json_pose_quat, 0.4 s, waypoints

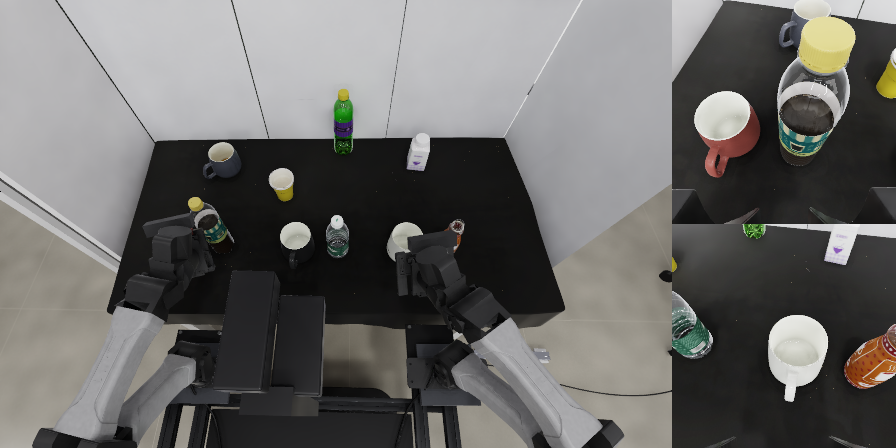R 198 -219 143, 73 14 -67, 18 -98 -1, 74. L 238 299 147, 73 18 -66, 24 -97 1, 40. Camera -95 -45 934, 48 2 -88, 1 -100 -2
{"right": {"position": [0.198, -0.219, 0.143], "rotation": [0.039, -0.910, -0.080, -0.404], "gripper": 0.074}, "left": {"position": [0.238, 0.299, 0.147], "rotation": [0.047, -0.903, -0.114, -0.412], "gripper": 0.040}}

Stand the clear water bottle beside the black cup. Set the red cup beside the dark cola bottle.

{"done": true}
